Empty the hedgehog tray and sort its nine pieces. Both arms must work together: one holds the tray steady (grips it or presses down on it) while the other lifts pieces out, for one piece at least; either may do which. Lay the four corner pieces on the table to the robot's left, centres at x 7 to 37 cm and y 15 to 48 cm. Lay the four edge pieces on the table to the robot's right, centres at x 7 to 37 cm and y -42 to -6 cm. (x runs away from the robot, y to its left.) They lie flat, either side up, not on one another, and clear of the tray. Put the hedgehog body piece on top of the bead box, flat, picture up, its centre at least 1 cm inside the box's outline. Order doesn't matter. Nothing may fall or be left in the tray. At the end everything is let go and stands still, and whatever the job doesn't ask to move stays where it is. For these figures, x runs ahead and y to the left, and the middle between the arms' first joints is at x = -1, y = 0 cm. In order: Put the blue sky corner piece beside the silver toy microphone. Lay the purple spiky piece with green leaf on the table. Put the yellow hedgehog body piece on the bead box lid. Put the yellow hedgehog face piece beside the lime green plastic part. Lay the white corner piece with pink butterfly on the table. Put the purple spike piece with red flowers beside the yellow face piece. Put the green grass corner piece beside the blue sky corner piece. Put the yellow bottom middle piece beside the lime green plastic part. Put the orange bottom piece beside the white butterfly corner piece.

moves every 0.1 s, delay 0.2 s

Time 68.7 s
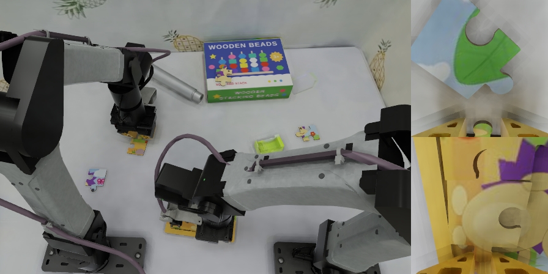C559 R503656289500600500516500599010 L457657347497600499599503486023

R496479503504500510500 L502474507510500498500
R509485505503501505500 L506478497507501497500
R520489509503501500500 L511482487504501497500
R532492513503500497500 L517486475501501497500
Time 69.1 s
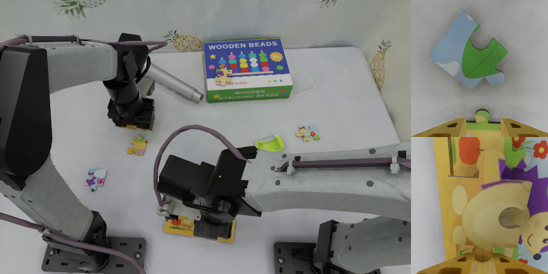C559 R500648291488599505516497599010 L458651349499600508599502486023

R539496517503499496500 L521491466499500496500
R543498519503498496500 L523494463499499496500
R544500519504497496500 L523495463499499495500
R544502518504496496500 L524496463499498495500
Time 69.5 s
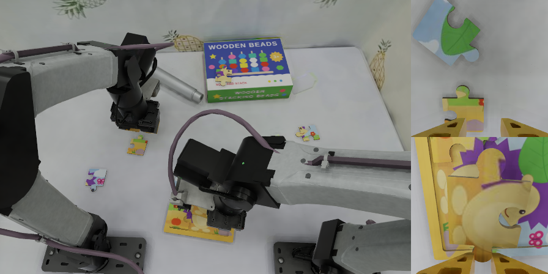C559 R507645295489599506519496598010 L463647343500599510599502484023

R545503516503496495500 L524497462499498495500
R545504516503495495500 L524499462499498494500
R544505515503494495500 L523500461498498494500
R544507514503494494500 L522501461497497495500
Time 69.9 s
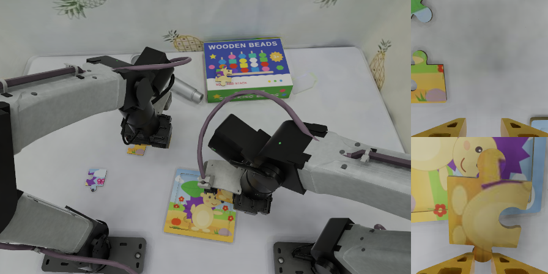C559 R519644302490599509522493597010 L471645333503599511598499483023

R544508513502494494500 L522501461497497495500
R544509512502493494500 L521502462498497495500
R542509511502493494500 L520503463498496495500
R529508505501492495500 L512503473497496496500
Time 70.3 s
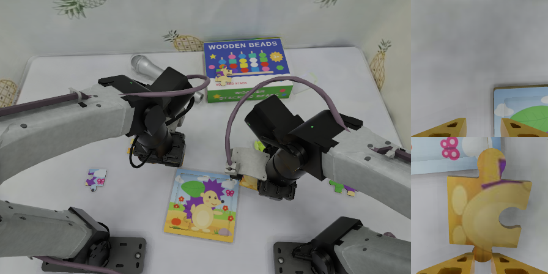C559 R532645309494599513523489597010 L479645322507599511598495481023

R525509504501493496500 L511503477498496496500
R524510504501494497500 L511503479498497497500
R524511503500496497500 L512503478499498497500
R519510500499495497500 L509503483499498497500
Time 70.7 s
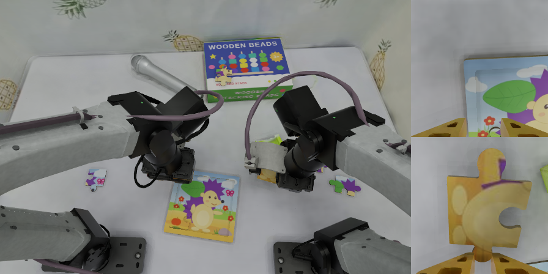C559 R540646313496599515520486597010 L484646314509599509598493483023

R515511498498495497500 L506504486499498497500
R513511497498496498500 L505504488500498497500
R512512496498497498500 L504504489
R511511496498498498500 L503503489
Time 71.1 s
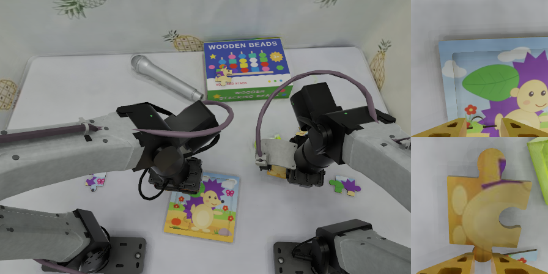C559 R547647316498599517518484597010 L488646308511599509598491483023

R510511496 L503503490
R511511496 L503503491
R510511495499499499500 L502503492500499498500
R507509493 L499503495
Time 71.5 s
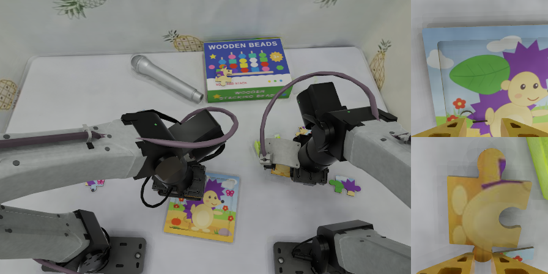C559 R549649318499599517517484597010 L490647305512599508598489483023

R504507491 L498503496
R503506492 L498502497
R503505493 L498501497
R503505493 L498501497
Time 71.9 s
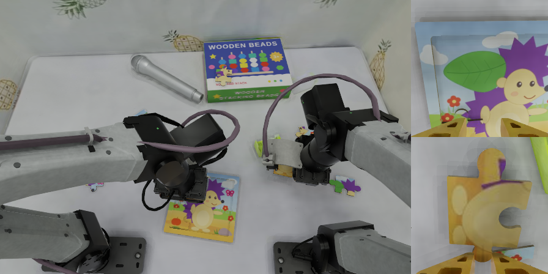C559 R551650318500599517517483597010 L490648305513599508598489485023

R502503495 L498501497
R501502497 L499501498
hold
hold
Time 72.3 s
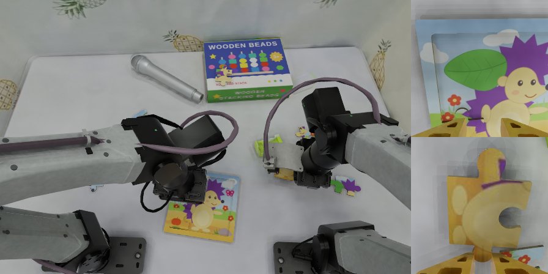C559 R552651316500599516516484597010 L490648304513599509598488485023

hold
hold
R500507495495500499500 L494512496496500506500
R501514491490500499500 L488525491492500513500
R501517488487500498500 L486529490491500515500
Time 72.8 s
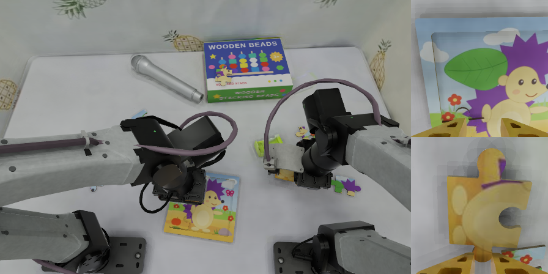C559 R552651316500599516516485598010 L490648304513599509598488484023

R501515489488500499500 L487525491492500513500
R501510492492500499500 L491515495495500509500
R501507494494500499500 L493512496496500507500
R500505496496500499500 L495508497497500505500
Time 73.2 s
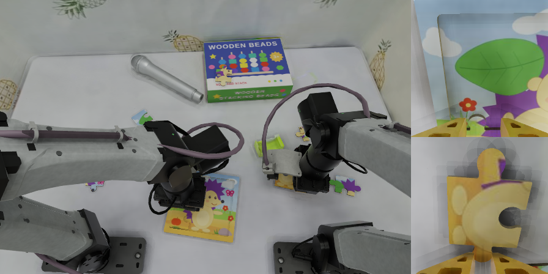C559 R552656313501600504516496599010 L487655301501600501599500485023

R500503498 L497505498498500503500
R500502498 L497503499
R500502498 L498503499
R500502498 L498503499
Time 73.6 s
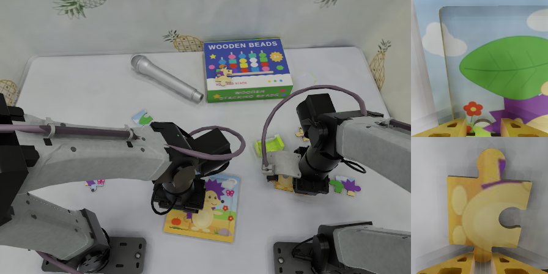C559 R552657312501600501516498599010 L486657301498600499599502485023

R500502498 L498503499
R501502498 L498503499
R501502499 L498503499
R501502498498500499515 L498503499498500502484
R500502498498500499515 L498503499498500502484
R500502497497500500509 L497503499499500503493
R501502497 L496503499
R500502497 L496503499
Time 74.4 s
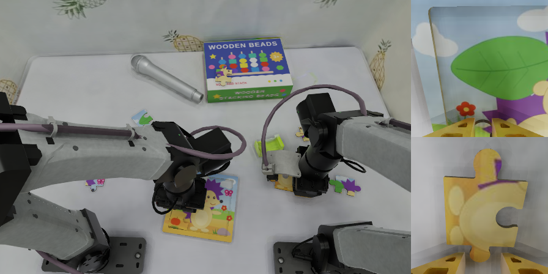C559 R552657313502600502516498599023 L486657301498600498599502485010

R500502497 L497503499
R500497499501500500500 L500496501501500499500
R500492502504500500500 L504490503504500495500
R499485507510500501500 L507483505506500492500
R499479511514500501500 L509476506507500489500
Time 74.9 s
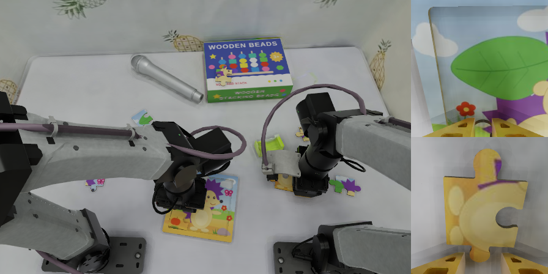C559 R552657313502600502516498599023 L486657301498600499599502485010

R499478511514500501500 L508475507507500489500
R499479509513500501500 L507477506507500489500
R500476505508500501500 L497481509505500494500
R502471501504500500500 L487484512503500499500
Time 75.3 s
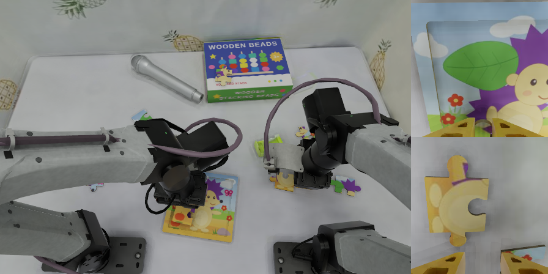C559 R552650317500599517516484597023 L489651303509599505598492484010

R504466502503500500500 L477488519
R506459508506500501500 L475487525503501501500
R509459506507499501500 L474488528504503500500
R510461503506499501500 L474490528504504501500
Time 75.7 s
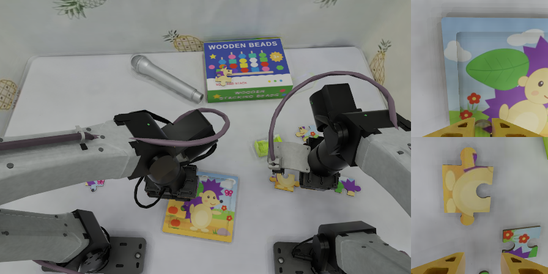C559 R553644314500599517517484597023 L484648306509599507599492487010

R511465502505498500500 L474491528504505501500
R511468502505497500500 L473493527503506501500
R507477503505497500500 L473495528503506501500
R503484505505497500500 L474496528503506502500
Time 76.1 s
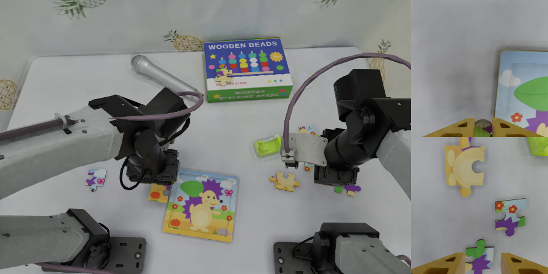C559 R557634312500598517519483597023 L474647314506600508599495490010

R500488505504497500500 L483496520503506501500
R500489505504498500500 L487496520503506501500
R500489505504499500500 L488497521504505500500
R500489505504500500500 L487498523504504500500
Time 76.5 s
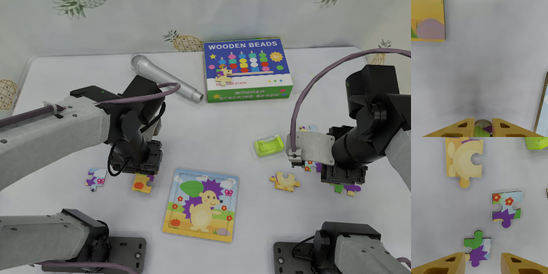C559 R558632312500598519517482597023 L465649319503600506599498488010

R500491504 L490496520504503500500
R500495502 L492497518504503500500
R500498501 L494497518505503500500
L495497517505502500500
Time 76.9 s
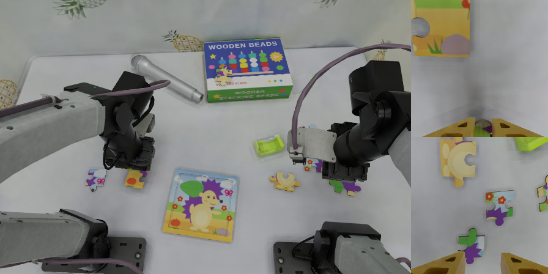C559 R558630313500598522516479596023 L461650323502600506599499486010

L494498514504502501500
L494499513503501501500
L493499513503501501500
L494499512503501501500
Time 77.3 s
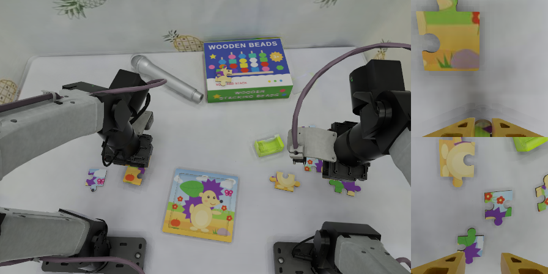C559 R558629313500598522516478596023 L459652325502600507599499485010

L496497511504501501500
L497496509503500500500
L497495508503500500500
L498495508
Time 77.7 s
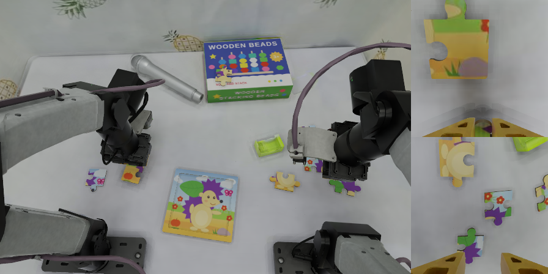C559 R558629313500598522516478596023 L458653326501600508599500484010

L498495508
L498495507
L499495507
L500495507
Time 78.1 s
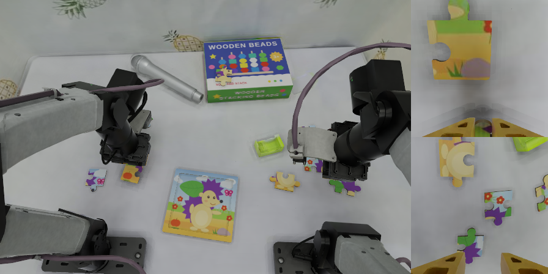C559 R558629313500598522516478596023 L457653327501600508599500485010

L501496506
L501497504
L500498502
hold
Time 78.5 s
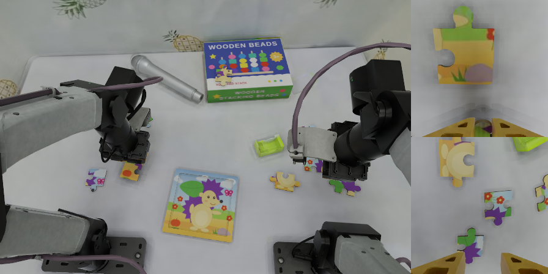C559 R558629313500598522516478596023 L457652328501600509599501484010

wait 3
L499506497497500501500
L499513493493500502500
L498516491491500503500
L498518490490500503500
L498513492493500502500
L499511493494500502500
